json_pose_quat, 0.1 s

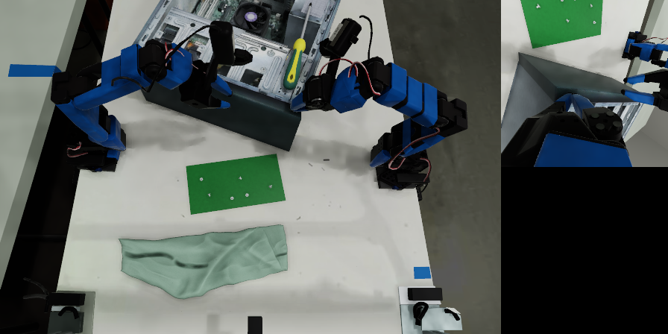R 35 -66 183, 8 65 -76, -15 76 63, 0. L 50 47 182, 12 -62 -78, -98 4 -18, 16. Camera -266 5 678, 34 -2 -94, 5 -100 4
{"right": {"position": [0.035, -0.066, 0.183], "rotation": [0.064, -0.058, 0.936, 0.341], "gripper": 0.000}, "left": {"position": [0.050, 0.047, 0.182], "rotation": [0.173, 0.632, -0.699, 0.286], "gripper": 0.016}}

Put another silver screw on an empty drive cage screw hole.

{"right": {"position": [0.037, -0.066, 0.175], "rotation": [0.064, -0.058, 0.936, 0.340]}, "left": {"position": [0.021, 0.039, 0.161], "rotation": [0.184, 0.602, -0.726, 0.276], "gripper": 0.018}}
